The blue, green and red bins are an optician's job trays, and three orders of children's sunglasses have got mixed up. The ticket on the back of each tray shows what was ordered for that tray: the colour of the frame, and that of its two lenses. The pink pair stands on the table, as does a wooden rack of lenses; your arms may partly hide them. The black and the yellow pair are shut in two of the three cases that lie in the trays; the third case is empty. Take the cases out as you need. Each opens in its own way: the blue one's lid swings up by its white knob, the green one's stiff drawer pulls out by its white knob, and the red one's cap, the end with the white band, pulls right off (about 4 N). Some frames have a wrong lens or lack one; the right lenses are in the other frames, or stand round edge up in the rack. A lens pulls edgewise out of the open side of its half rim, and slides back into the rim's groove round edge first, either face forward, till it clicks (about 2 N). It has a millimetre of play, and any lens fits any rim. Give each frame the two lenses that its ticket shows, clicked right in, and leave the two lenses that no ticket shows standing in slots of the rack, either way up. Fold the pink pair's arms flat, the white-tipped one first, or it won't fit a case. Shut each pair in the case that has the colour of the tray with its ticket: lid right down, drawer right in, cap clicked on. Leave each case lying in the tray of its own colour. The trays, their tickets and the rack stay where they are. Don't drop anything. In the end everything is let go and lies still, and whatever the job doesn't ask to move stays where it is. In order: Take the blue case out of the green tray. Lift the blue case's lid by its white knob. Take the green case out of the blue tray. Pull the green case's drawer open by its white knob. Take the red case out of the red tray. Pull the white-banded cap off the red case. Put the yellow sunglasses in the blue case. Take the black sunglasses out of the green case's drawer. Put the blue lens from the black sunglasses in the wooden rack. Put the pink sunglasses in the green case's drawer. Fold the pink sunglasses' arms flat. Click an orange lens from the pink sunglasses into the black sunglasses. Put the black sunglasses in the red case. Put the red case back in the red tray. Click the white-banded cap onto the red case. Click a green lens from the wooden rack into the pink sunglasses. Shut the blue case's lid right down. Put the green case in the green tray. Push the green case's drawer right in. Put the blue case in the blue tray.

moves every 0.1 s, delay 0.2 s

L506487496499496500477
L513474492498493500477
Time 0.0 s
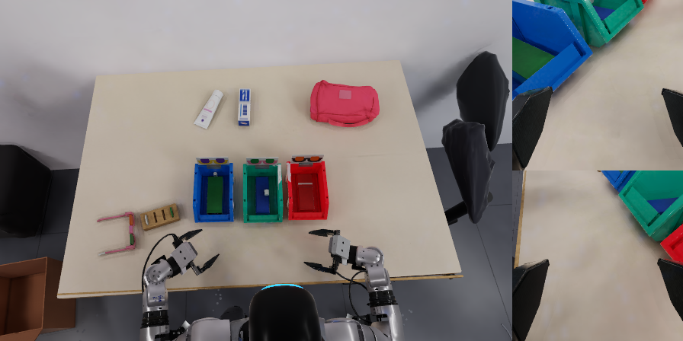C566 R536743297407529522523499597082e578725242 L466744303573534559559512420082e442725230

L529464498495484500487
L542463508493476500500
L552479517490471500500
L554496521487470501500
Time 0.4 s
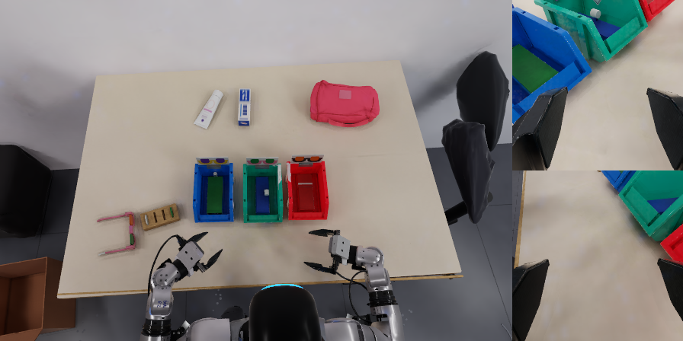C566 R536743297407529522523499597082e578725242 L474733304561535571574509433059e446726233

L554515522483471503500
L555524520481474506500
L547535527484477507500
L545539535488481505500
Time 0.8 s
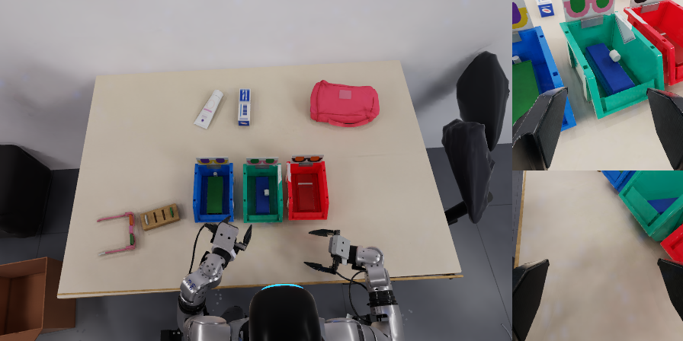C566 R536743297407529522523499597082e578725242 L490729315533540586594499465059e460736253

L522535534494483507500e511495512
L519524526498490503500
L512511513501497502500
L507503506
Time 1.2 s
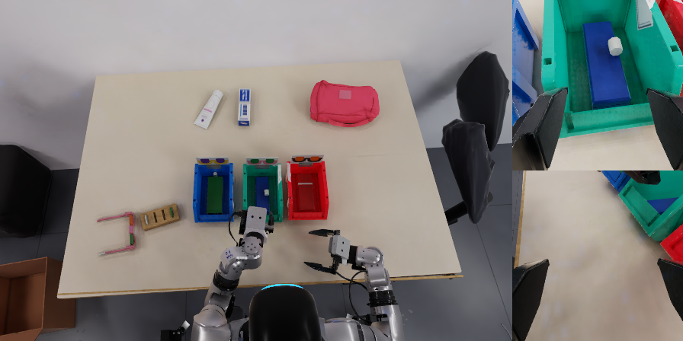C566 R536743297407529522523499597082e578725242 L502742325511554583599499487059e475736262

L506496502
L505495501
L505495501
L505495501
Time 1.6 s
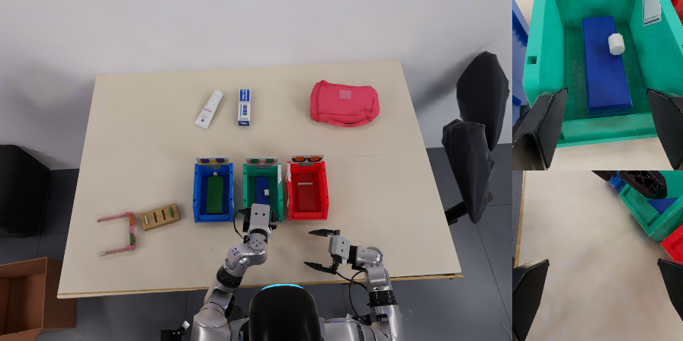C566 R536743297407529522523499597082e578725242 L503745327508555583600500490059e474736263

L504496501
L503497501
L502498500
hold
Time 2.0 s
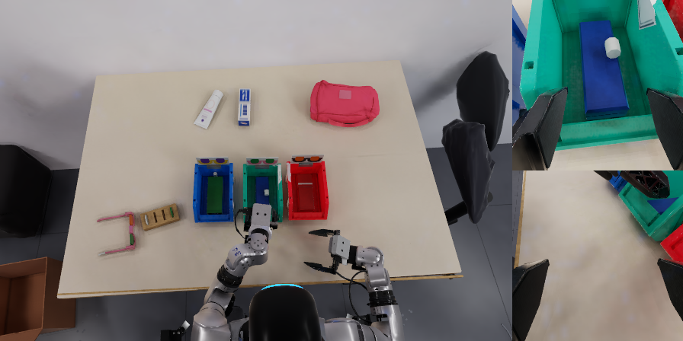C566 R536743297407529522523499597082e578725242 L504744328508553584599501489059e475736263

hold
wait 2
L500508505494497500495
L500516510488494500495
L498524513483492501500
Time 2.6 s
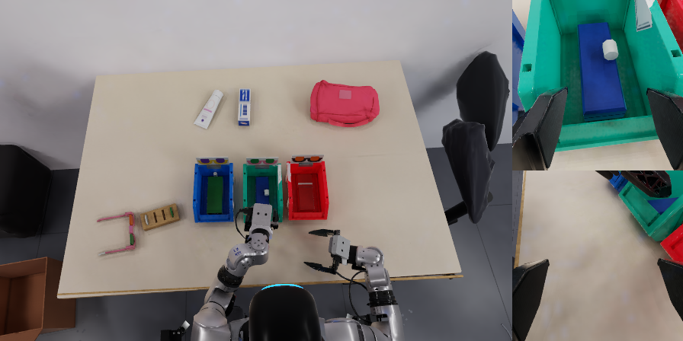C566 R536743297407529522523499597082e578725242 L504744328509554584599501489058e475735264

L496527512482492501500
L497520507487495501500
L498517506491497500500
L499514507494498500500
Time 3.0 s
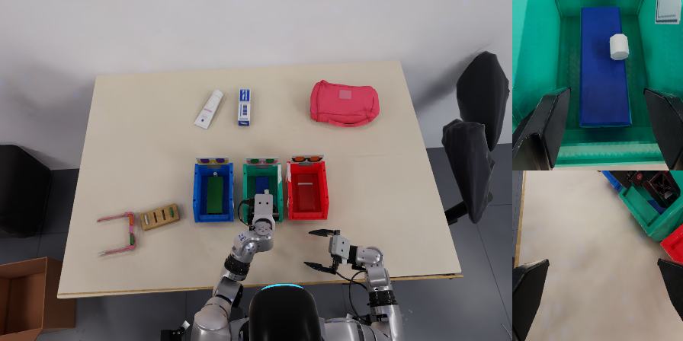C566 R536743297407529522523499597082e578725242 L504750333500568574600501499054e480732269

L500512509496498499500
L499508507497498500500
L498506506
L498505507
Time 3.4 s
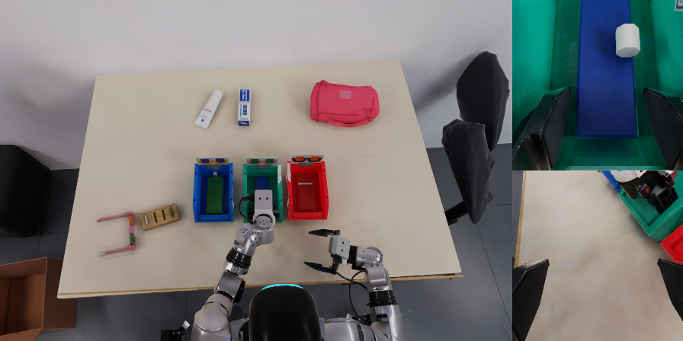C566 R536743297407529522523499597082e578725242 L504755335500572569600500500054e481731271

L498505507
L498505507
L499505507
L499503506
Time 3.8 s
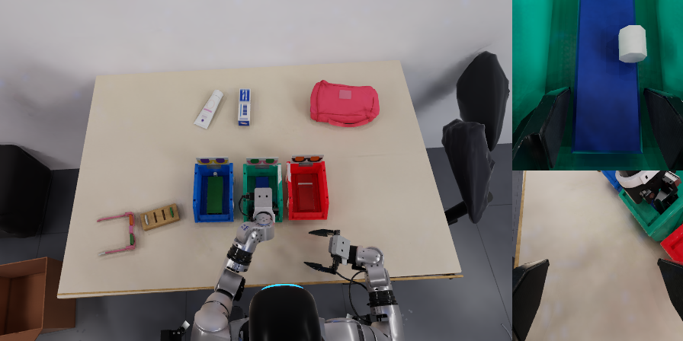C566 R536743297407529522523499597082e578725242 L504757336500573568600499501054e481730272

L499501504501500501460
L498500503501500501460
L498499502501500501460
L499499502500500500460
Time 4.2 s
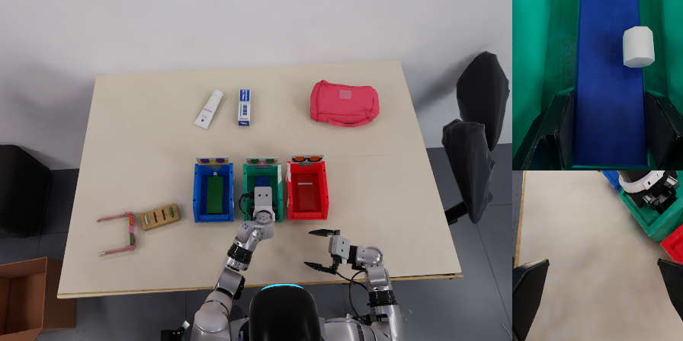C566 R536743297407529522523499597082e578725242 L504758337499573569600500501043e481729273

L499499502500500500460
hold
hold
hold
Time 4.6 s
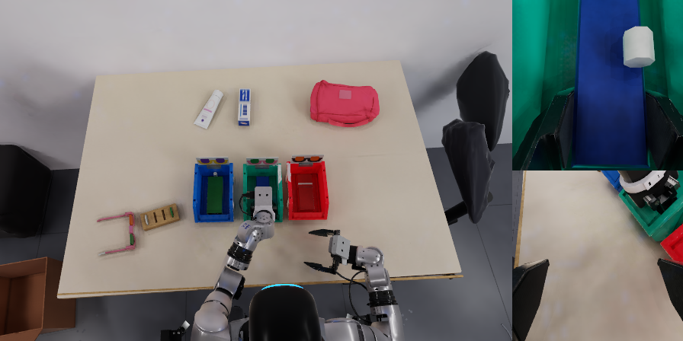C566 R536743297407529522523499597082e578725242 L504758338499573569600500501043e481729273

hold
R506495504498505497500 L500494499
R512489508495510493500 L500488497
R513486510495512492500 L501477497
R511486509495511494500 L503469499
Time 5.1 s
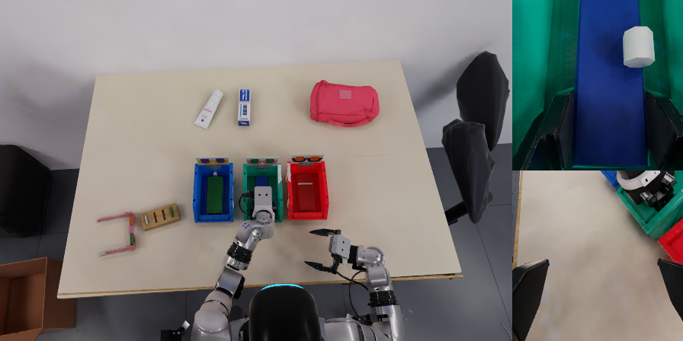C566 R537743298409532525526500597082e579724242 L503757338498573569600501501043e481729273

R506491505497507497500 L505465499
R503495502498504499500 L503465499
R501498501 L503471492503508498490
L503478486506515497490
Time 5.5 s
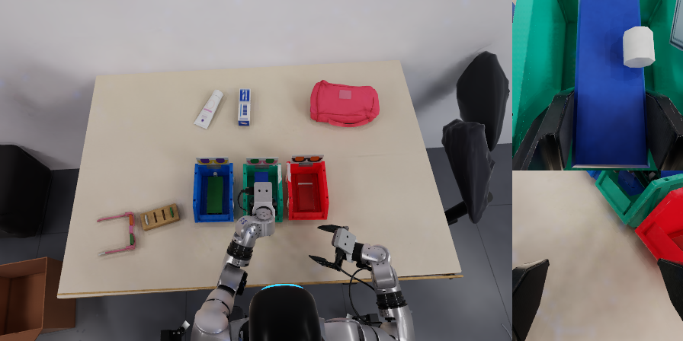C566 R540739301414540532536502593082e582720241 L503747337497572569600502502043e483727275

L505481481509520497490
L504481481510521498490
L506485477507526498490
L505490475504530499490e463500501
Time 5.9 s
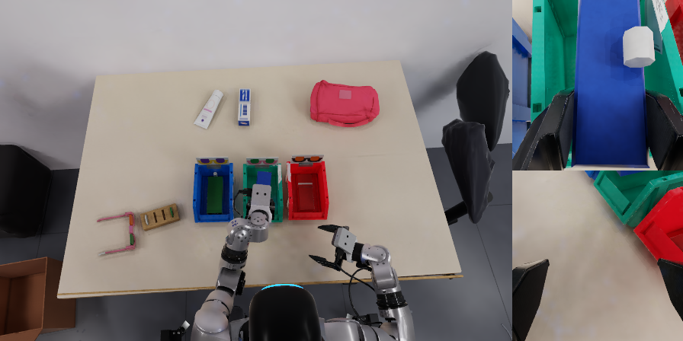C566 R540739301415540533537503593082e582719241 L503739333512566574599500483043e479728275

L504495471500534500490e451493504
L506499468498536501490
L510502464496537500490
L505503465496536501490
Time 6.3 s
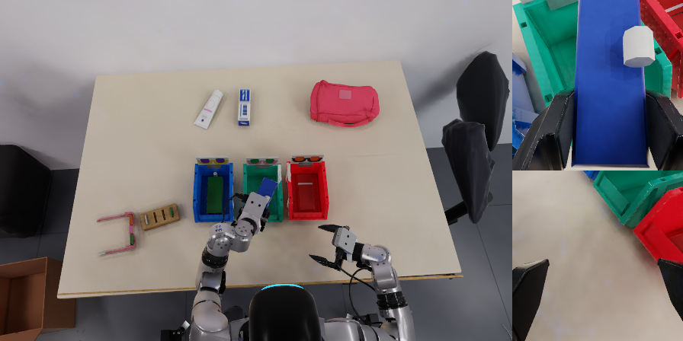C566 R541739301415540533537503593082e582719241 L503736325537565566586503448043e464726274

L500510461497534502490e448473489
L502515455497534501490
L506521446498534499490
L506526442498534499490
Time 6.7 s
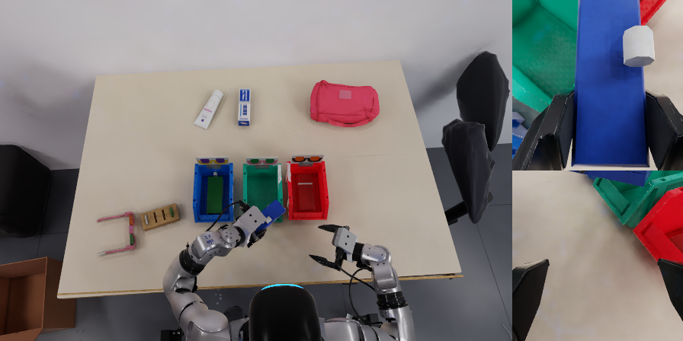C566 R541739301415540533537503593082e582719241 L502739313556570544560503420043e449719272

L503527442499534500490
L503527442500535500490
L502527460501525500490
L502527477501515499490
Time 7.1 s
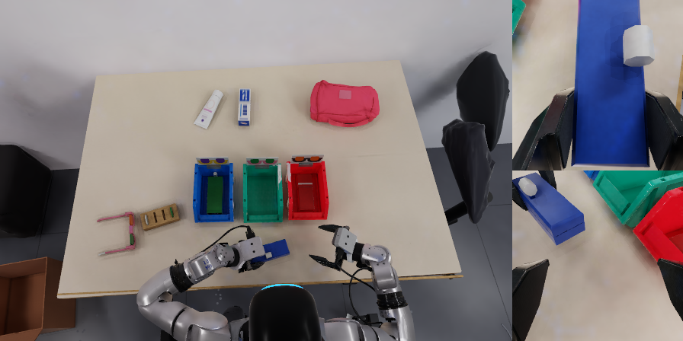C566 R541739301415540533537503593082e582719241 L503750292567573514522498403043e439714263

L501519493501505499490
L500513499
L500505501
L499502502
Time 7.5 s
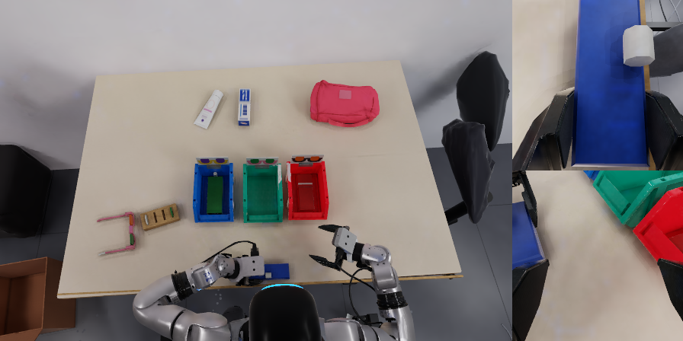C566 R541739301415540533537503593082e582719241 L504758283568573502504499400043e437714260

L498501501500499500514
L498501501500499500512
L498501501500499500510
L498501501
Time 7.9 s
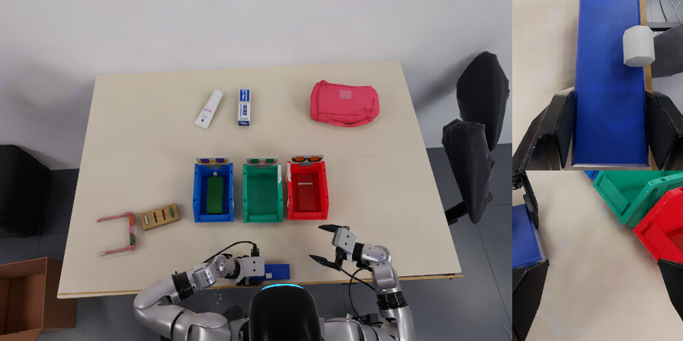C566 R541739301415540533537503593082e582719241 L504759283569572502503499400053e438715260

L498501502
L499500503
hold
hold
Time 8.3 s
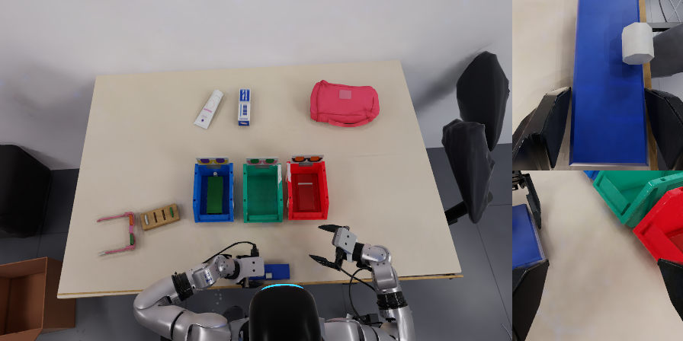C566 R541739301415540533537503593082e582719241 L504759283569572502504499400054e438715259

hold
hold
hold
R496501497503493497460 L495493500
R491501494505487494460 L490485500
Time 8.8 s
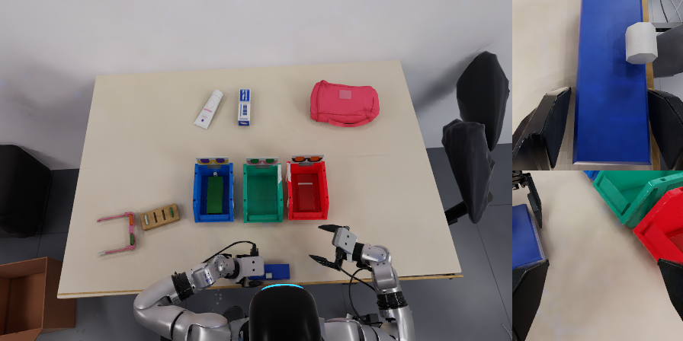C566 R541739301415540533537503593082e582719242 L504759284569572502504499400054e437714259

R486503491508479488473 L484473500499498499500
R484505489509475485492 L481466501499496498500
R482506488510472484500 L475461513500486497500
R481507486510470484500 L473458524501476496500
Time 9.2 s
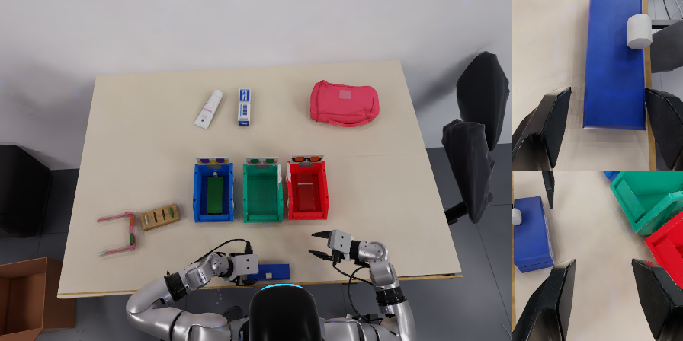C566 R536738299413546519517492598041e583718246 L497752285567574505507500400054e434707256

R481507486510470484500 L471456532502470496508
R482508486510470483500 L471456535502468496508
R482508486510471483500e499486526 L470456537503468496505
R483508486510471483500e498484527 L469456538503467495500
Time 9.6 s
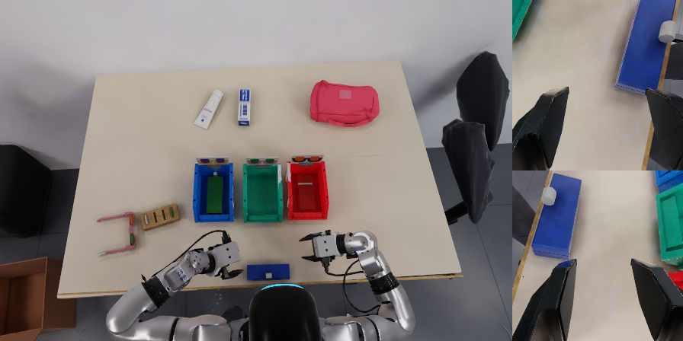C566 R530739295419558498483480596041e582716253 L486741292563574523535500406059e430695250

R483508485510471484500 L473465540504467495500
R482508485509471484500 L479471543506466495500e508476501
R483508487510471484500 L483490542506466496500
R484507488510471483500e484488532 L488504542505466498500
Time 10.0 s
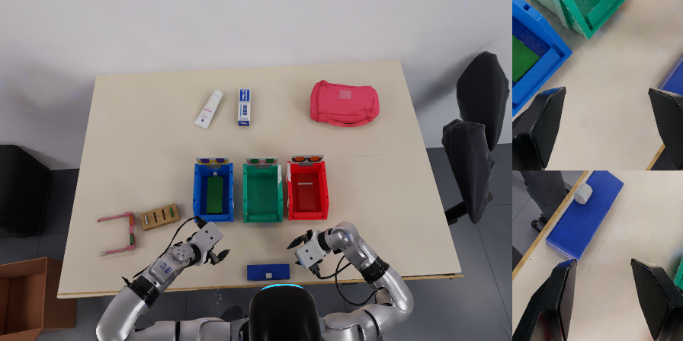C566 R524740291435574481446474580041e580712263 L474731302550573547568499427062e432680248

R485507489510471483500e482485532 L494508547508465495500
R485508488510471483500 L493512547508464495500
R485509487510471483500 L494508549509464496500e489560517
R485507490511471483500 L485488550514467494500e491545504
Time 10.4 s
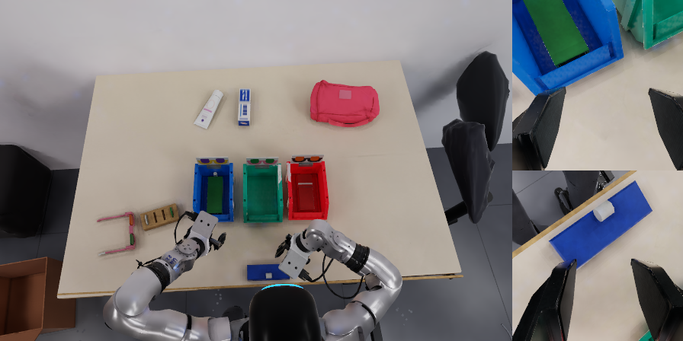C566 R518740287459587472417477551041e574708274 L469740311528575560591499458062e439673257

R492505495508482488500 L484476545516475495500
R499505499504493493500 L490470534515487497500
R501503502e499493502 L497477519509496499500
R500500503e500492502 L497491508504498500500
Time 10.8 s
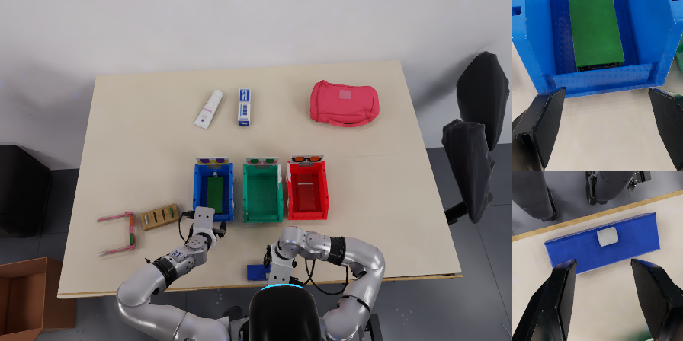C566 R513742283482594472403488523041e565705283 L467742321511569572599496488062e436688261

R499500503 L496494505502498500500
L496496504
R499499502 L497496503
R499499503 L497498502
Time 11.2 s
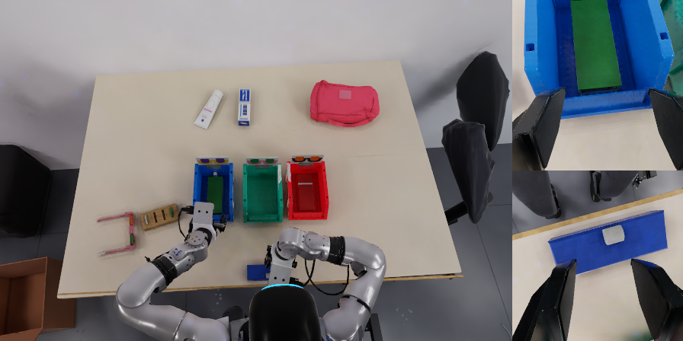C566 R513743283483595473403489522041e565704283 L467741323511567574599496489062e436687261

L498499501
L498500500
hold
hold
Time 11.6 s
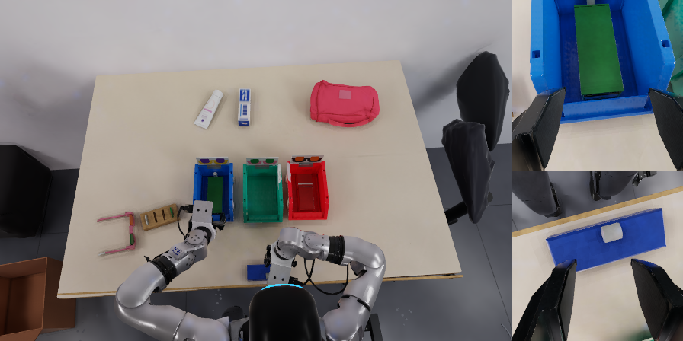C566 R513742284483595474403489522041e565703283 L466740323510567574599497490062e436687261

R497500498501496498500
R495500497502491496500
R492501495505486493500
R491502495506483490500e476483514
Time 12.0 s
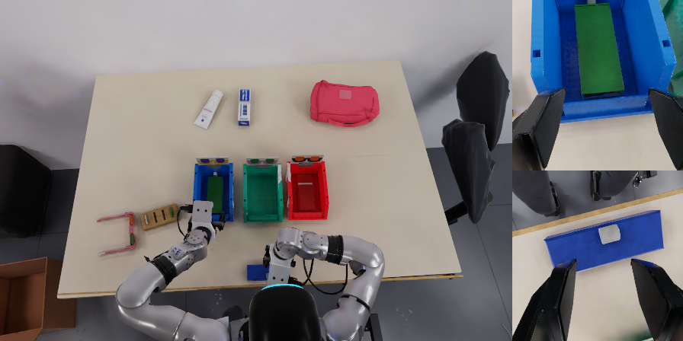C566 R512742283485595474402489517041e562702285 L466740323510567574599497490062e436687261

R493503496506486491500e478481512
R497504497503490493500
R500504496500496496500
R500502498
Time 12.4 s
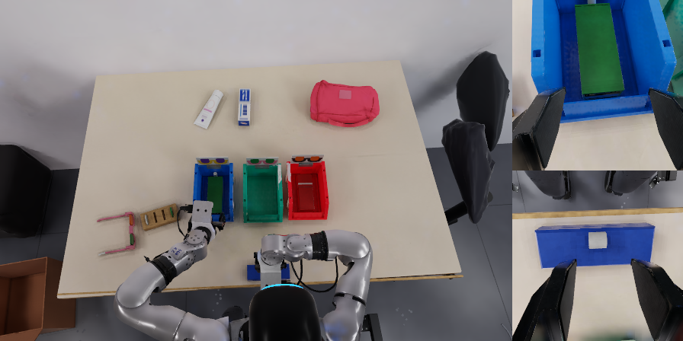C566 R509742282498598480400497499041e556698288 L466740323510567574599497490062e436687261

hold
hold
hold
R502506500500500500487
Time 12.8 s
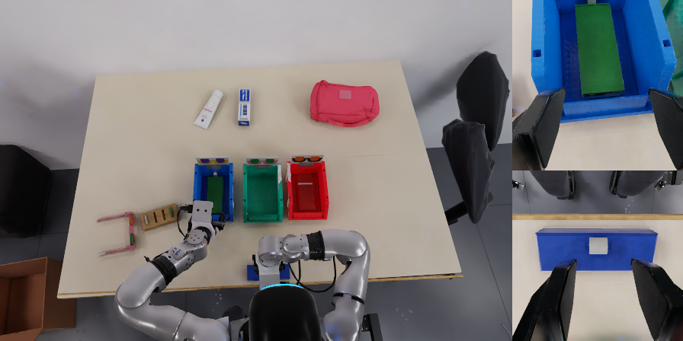C566 R508743281500598480400499497041e554698289 L466740323510567574599497490062e436687261

R503512499501500500487
R503512499501500500493
R502511500e500491501
R501510499e498488502
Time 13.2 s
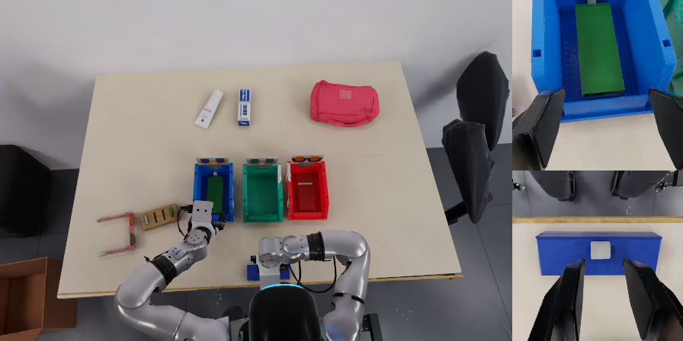C566 R509745281501598480400500497028e555698289 L466740323510567574599497490062e436687261

R502511498
R502509496
R501507497
R501508498e496492502
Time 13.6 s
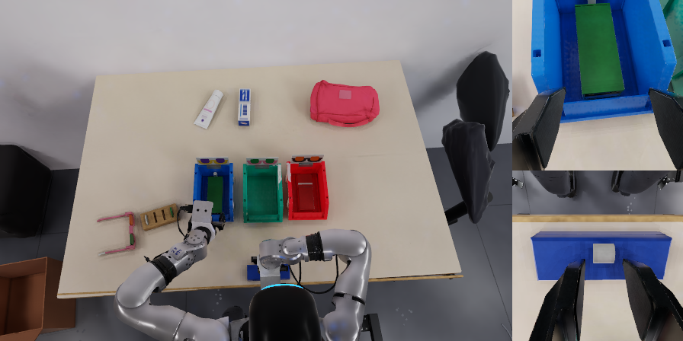C566 R509748281500598481400500497028e554695289 L466740323510567574599497490062e436687261

R500509498e495490502
R502508498
R502506497498501499472
R501502498499501499472
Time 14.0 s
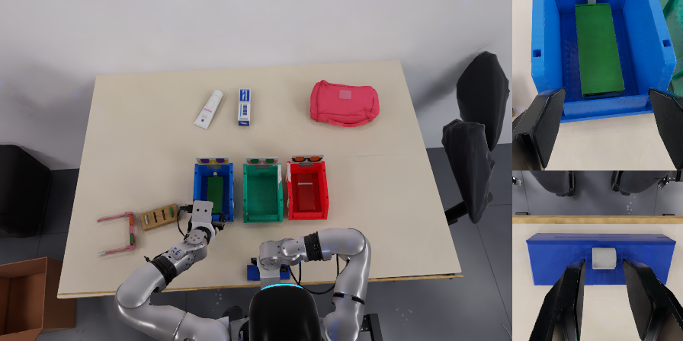C566 R509750280500598481400500496028e553694289 L466740323510567574599497490062e436687261

R500501499499501500485
R500501499499500500485
R501501499500500500485
hold
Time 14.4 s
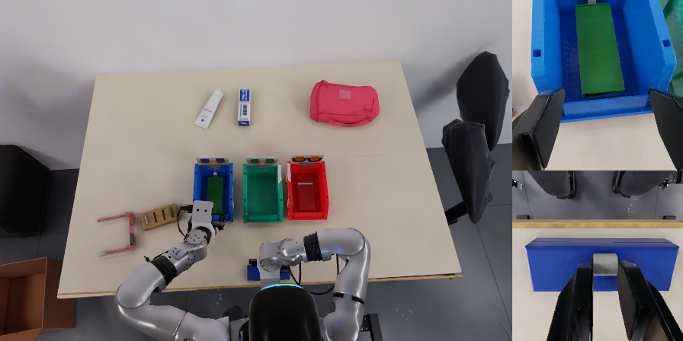C566 R509751280501598481400500497015e553694289 L466740323510567574599497490062e436687261

hold
hold
hold
R500496503
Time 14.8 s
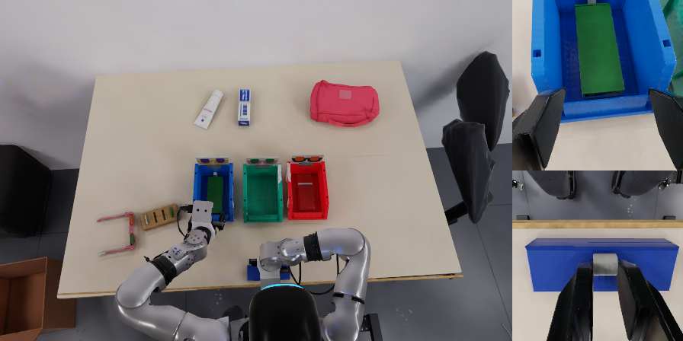C566 R509751280500598481400500497015e553693289 L466740323510567574599497490062e436687261

R500490506
R500487511
R499485513
R498489515e497486500
R498491517e495486501
R499496517
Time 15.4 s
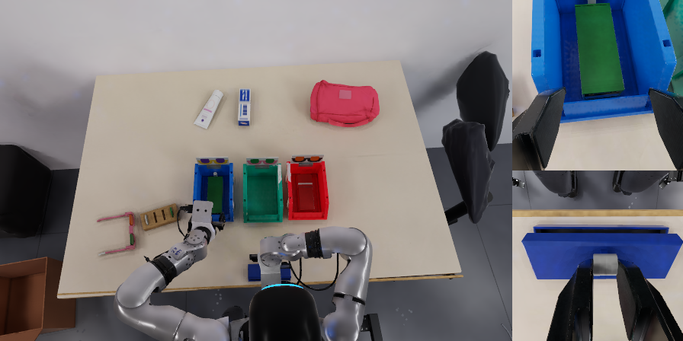C566 R510747284501598481400500497015e553691289 L466740323510567574599497490062e436687261

R498498516
R498499518
R498500518
R498503516
